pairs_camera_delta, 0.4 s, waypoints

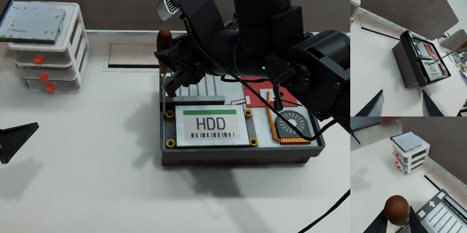R -11 -102 526, -71 -17 68, 60 -65 46, 23. L -250 23 573, 64 -41 65, 66 -14 -74, 44. Camera 701, 2 -57 -82

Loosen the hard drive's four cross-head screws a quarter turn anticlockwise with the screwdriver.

R: position x=+3 y=+26 z=-5 rotation rx=-1.7 ry=+6.2 rz=+6.4 grip=-23 | L: position x=+0 y=+0 z=+0 grip=+1
